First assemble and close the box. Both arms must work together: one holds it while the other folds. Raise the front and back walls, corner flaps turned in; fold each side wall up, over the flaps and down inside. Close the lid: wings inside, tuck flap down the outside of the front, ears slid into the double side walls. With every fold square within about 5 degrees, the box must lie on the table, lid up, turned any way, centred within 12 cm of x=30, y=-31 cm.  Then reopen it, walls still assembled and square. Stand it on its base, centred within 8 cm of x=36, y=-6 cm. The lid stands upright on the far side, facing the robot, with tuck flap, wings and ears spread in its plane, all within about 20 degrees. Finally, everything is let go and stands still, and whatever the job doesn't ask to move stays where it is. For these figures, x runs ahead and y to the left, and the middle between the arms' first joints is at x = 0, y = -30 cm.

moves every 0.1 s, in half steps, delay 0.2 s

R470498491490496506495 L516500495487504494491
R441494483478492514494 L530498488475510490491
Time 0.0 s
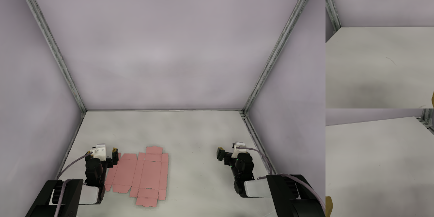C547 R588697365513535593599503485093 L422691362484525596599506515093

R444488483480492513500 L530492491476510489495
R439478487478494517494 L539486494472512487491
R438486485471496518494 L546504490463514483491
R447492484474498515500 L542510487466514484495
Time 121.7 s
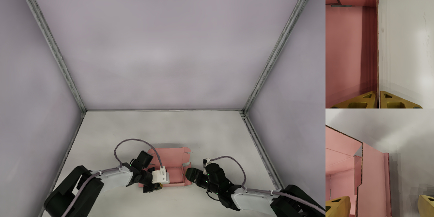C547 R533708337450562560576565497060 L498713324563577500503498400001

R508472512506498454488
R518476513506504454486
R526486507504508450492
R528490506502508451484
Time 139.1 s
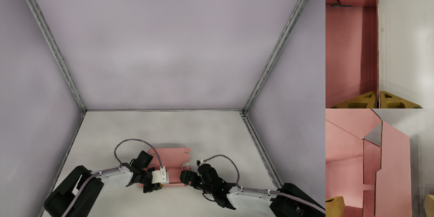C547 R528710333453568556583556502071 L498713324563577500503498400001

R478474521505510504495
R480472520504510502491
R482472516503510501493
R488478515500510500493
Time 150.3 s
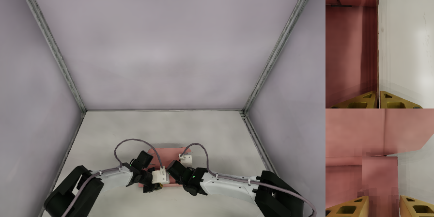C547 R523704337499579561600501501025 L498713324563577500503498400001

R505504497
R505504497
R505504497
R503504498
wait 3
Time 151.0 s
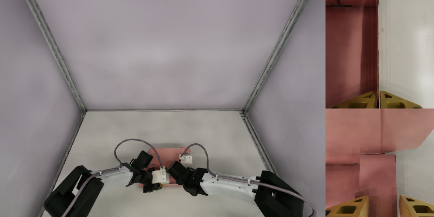C547 R523704337499580560600500501025 L498713324563577500503498400001

R503502501500500507500
R504504500500500514500
R506502501500500519500
R499492503500500526500
R491482508501500535500
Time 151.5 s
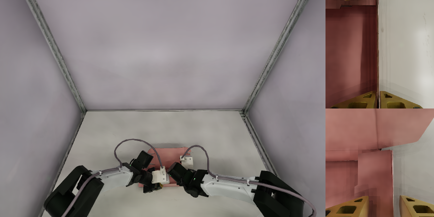C547 R525707336499580560600500501025 L498713324563577500503498400001

R488482510502500539500
R485484510502498539500
R484486508500498540500
R484484508499498532500
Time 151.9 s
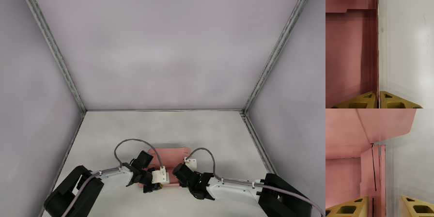C547 R526708335492579561599511500025 L498713324563577500503498400001

R484482508501498523500
R481482507501498516500
R480482506500498514500
R477482505499498513500
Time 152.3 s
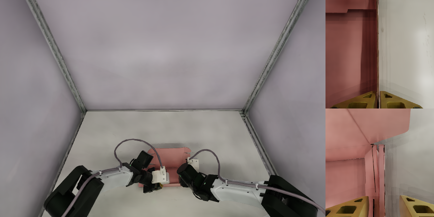C547 R526708336484578561598520500025 L498713324563577500503498400001

R477484505499496513500
R475484506499496510500
R475484506499496510500
R477484508499496510500
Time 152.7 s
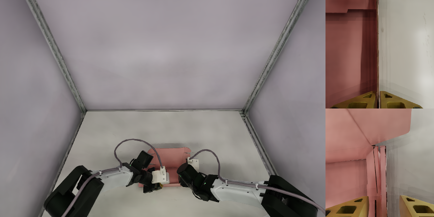C547 R525708336484578561598521499025 L498713324563577500503498400001

R479484509499498510500
R478484507499498510500
R479484509499496510500
R479484509499496510500
R478484507499496510500
R478484507499496510500
R479484509499496510500
R479484509499496510500
R479484509499496510500
R478484507499496510500
R478484507499496510500
R479482509501496509500
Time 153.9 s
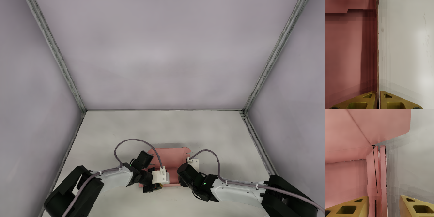C547 R525708336484578561598522499025 L498713324563577500503498400001

R479482509501498509500
R480482510501498509500
R480482510501498509500
R480482510501498509500
R479482509501498509500
R480482510501498509500
R484486508502498506500
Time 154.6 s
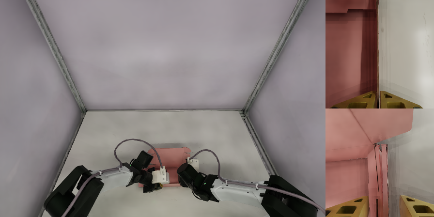C547 R525708336483578560598522499025 L498713324563577500503498400001

R487488506502498506500
R487488506502498506500
R490490506
R490490506
R489490505
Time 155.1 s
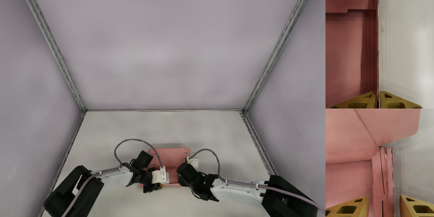C547 R524708336482578560597523499025 L498713324563577500503498400001

R489490505
R491490504
R491490504
R491490504
R491490504
R491490504
R491490504
R492490505
R492490505
R493492504
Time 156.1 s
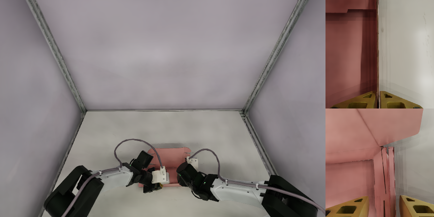C547 R524707336481578560597524500025 L498713324563577500503498400001

R493492504
R495494503
R495492503
R495492503
R495494503
R495494503
R495494503
R496494505
R496494505
R498494504
R497494502
R497496502
R497494502
R497494502
R497496502
R497496502
R498496501
R498496501
R498496501
R499496503
R499496503
R498496501
R497496502
R497496502
R498496501
R498496501
R498496501
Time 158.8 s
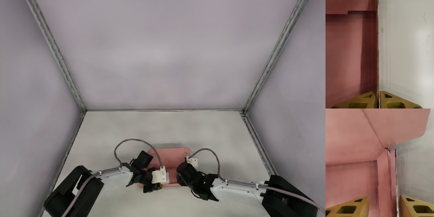C547 R523707336480577560597525500025 L498713324563577500503498400001

R501494502500500496500
R504494502501500490500
R507498503499500484500
R514508500499500477500
R516514499499500472494
R518520495499500469494
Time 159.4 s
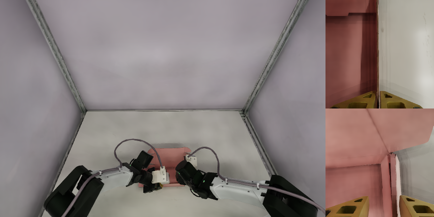C547 R522705337480577561597525500025 L498713324563577500503498400001

R517522494501500468494
R515522493501498468500
R515526493499498469500
R513528494498498471500
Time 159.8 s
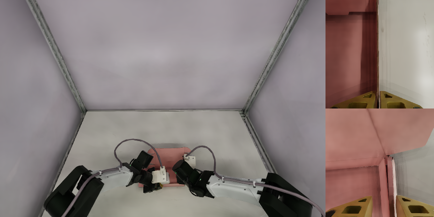C547 R522705338487578561599517499018 L498713324563577500503498400001

R515530493497498473494
R515532490495496474494
R515532490496496479495
R514534489494496480500
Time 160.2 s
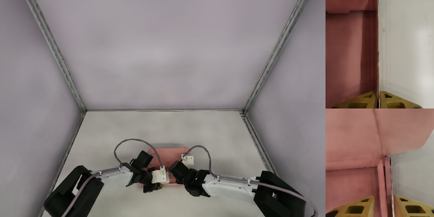C547 R523706338494578563600509498014 L498713324563577501504498400001

R511534488494496483500
R511534488493496485500
R511534488491496487500
R500500500500500500500
